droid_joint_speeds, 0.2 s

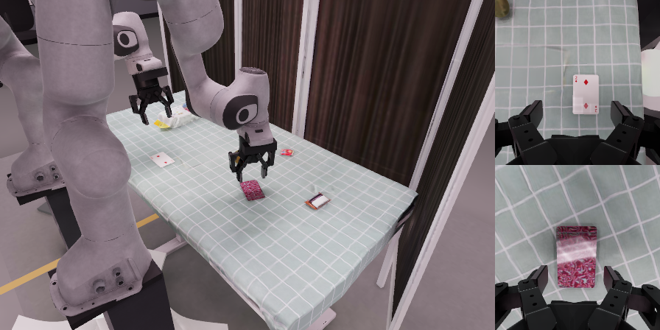R joints -2 11 6 -149 -3 160 75, 437 -211 52, 0 0 -100, -93 37 0, 65. L joints 8 -24 -22 -167 -47 140 68, 317 140 147, 1 -34 -94, -100 -3 0, 76. Camera -114 -869 679, 52 64 -56, 78 -63 0

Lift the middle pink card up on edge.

[0.01, 0.13, -0.03, 0.01, -0.03, 0.11, 0.05, 0.72, 0.00, 0.00, 0.00, 0.00, 0.00, 0.00, 0.00, 0.11]
